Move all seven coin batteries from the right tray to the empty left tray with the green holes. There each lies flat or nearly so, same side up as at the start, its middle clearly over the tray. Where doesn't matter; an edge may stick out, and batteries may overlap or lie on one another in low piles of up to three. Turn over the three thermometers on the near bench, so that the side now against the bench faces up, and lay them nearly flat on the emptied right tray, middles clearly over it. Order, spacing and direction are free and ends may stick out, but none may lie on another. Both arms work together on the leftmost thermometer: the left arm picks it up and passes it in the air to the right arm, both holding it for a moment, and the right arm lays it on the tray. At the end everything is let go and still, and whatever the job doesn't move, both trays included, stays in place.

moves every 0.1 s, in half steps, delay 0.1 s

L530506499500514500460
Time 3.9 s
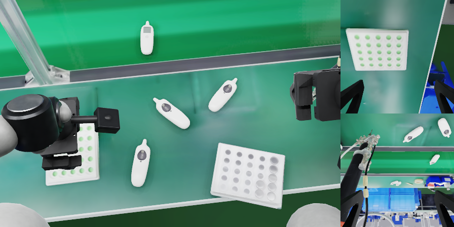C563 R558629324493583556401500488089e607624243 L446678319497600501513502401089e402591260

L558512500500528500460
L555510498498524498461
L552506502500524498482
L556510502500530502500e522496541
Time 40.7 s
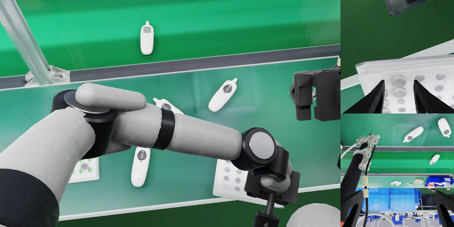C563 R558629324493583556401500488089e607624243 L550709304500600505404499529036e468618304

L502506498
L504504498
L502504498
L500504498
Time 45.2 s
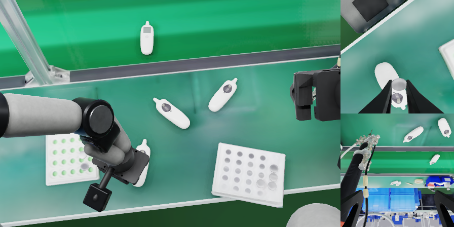C563 R558629324493583556401500488089e607624243 L471705314501600501412500547018e423589288

L438496519
L438496519502504500500
L436500519502506500500
L438504517500506500500
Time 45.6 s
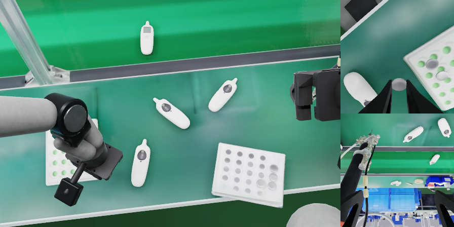C563 R558629324493583556401500488089e607624243 L458706317501600500413500550018e420587285

L444504518
L469502511500502500500
L481508508
L483516506
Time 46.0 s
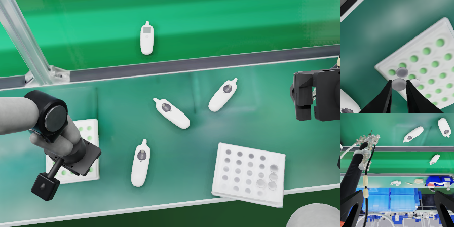C563 R558629324493583556401500488089e607624243 L448707319500600501414499551018e419587283

L481520508
L489516509
L497510512
L499508512
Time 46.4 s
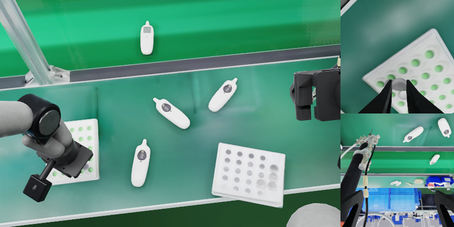C563 R558629324493583556401500488089e607624243 L443710319499600500414499551018e419589283

L501506510
L501506508
L501506510
L501506510
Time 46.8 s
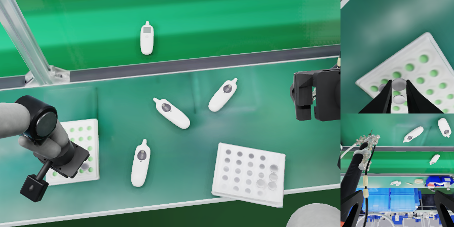C563 R558629324493583556401500488089e607624243 L441712319499600500414499551018e418590283

L503506510
L509502509
L511500509
L513498509
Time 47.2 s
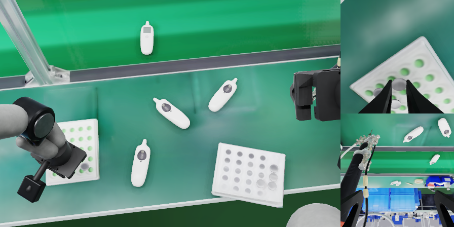C563 R558629324493583556401500488089e607624243 L440713319499600500414499550018e418591284

L513498509
L513498509
L509498507
L505498507
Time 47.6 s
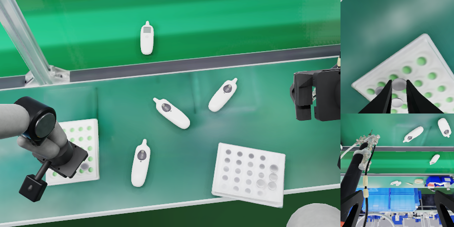C563 R558629324493583556401500488089e607624243 L441713320499600500414500551018e419591284

L504498504
hold
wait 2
L500500502500502498520
L500500502500502498520
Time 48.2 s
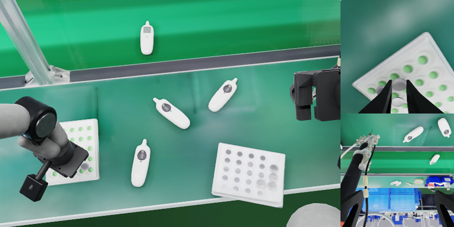C563 R558629324493583556401500488089e607624243 L441713320500600500415500552025e419591284

L498500502500500500512
hold
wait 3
L519464496500504500500
L537428496500506500500
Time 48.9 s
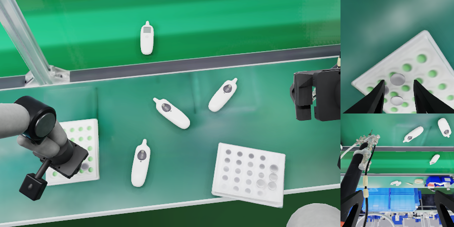C563 R558629324493583556401500488089e607624243 L442711320500600500415500553036e419589284

L559440494502512500500
L559476494502514502500
L562496483498514502500
L574498482498516502500
